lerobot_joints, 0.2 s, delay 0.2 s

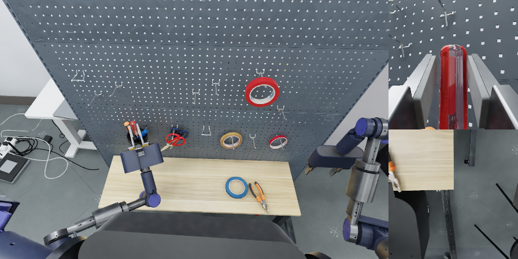R joints 118 -68 -67 -106 13 138 -5, 424 -486 269, 5 -2 -100, 0 -100 1, 90. L joints 74 88 -46 -63 117 92 -113, 514 280 395, 71 29 64, 38 -93 1, 23. Camera -39 -3 1092, 62 4 -78, 6 -100 -1
{"right_j1.pos": 118.2, "right_j2.pos": -67.9, "right_j3.pos": -66.7, "right_j4.pos": -106.4, "right_j5.pos": 12.9, "right_j6.pos": 138.2, "right_j7.pos": -5.2, "right_grip.pos": 99, "left_j1.pos": 74.4, "left_j2.pos": 87.9, "left_j3.pos": -45.6, "left_j4.pos": -62.6, "left_j5.pos": 117.3, "left_j6.pos": 92.2, "left_j7.pos": -113.0, "left_grip.pos": 26}

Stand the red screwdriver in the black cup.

{"right_j1.pos": 118.6, "right_j2.pos": -68.0, "right_j3.pos": -67.0, "right_j4.pos": -106.2, "right_j5.pos": 12.8, "right_j6.pos": 138.2, "right_j7.pos": -5.1, "right_grip.pos": 99, "left_j1.pos": 73.9, "left_j2.pos": 88.7, "left_j3.pos": -45.4, "left_j4.pos": -57.5, "left_j5.pos": 117.2, "left_j6.pos": 94.3, "left_j7.pos": -116.6, "left_grip.pos": 0}
